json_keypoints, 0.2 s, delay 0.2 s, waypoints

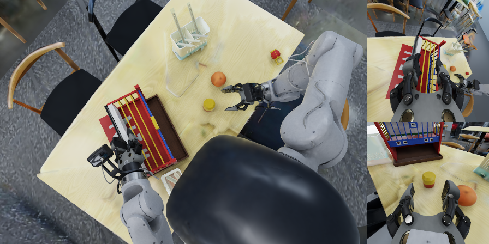R 228 -320 69, 68 72 -16, 73 -68 0, 73. L 406 22 284, 75 -50 -43, -30 -84 46, 35. Camera 196 -3 1179, 10 -13 -99, -80 -60 0
{"right": {"points": [147.0, -406.3, 87.6, 194.2, -288.1, 68.8, 262.0, -351.7, 68.5]}, "left": {"points": [316.0, 82.5, 335.4, 397.8, -0.7, 296.5, 414.2, 45.1, 271.4]}}

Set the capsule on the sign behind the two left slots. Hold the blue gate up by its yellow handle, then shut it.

{"right": {"points": [147.1, -406.1, 87.4, 194.0, -287.6, 68.4, 262.4, -352.0, 67.7]}, "left": {"points": [329.9, 15.9, 344.7, 406.3, -66.1, 292.2, 429.3, -12.4, 276.5]}}
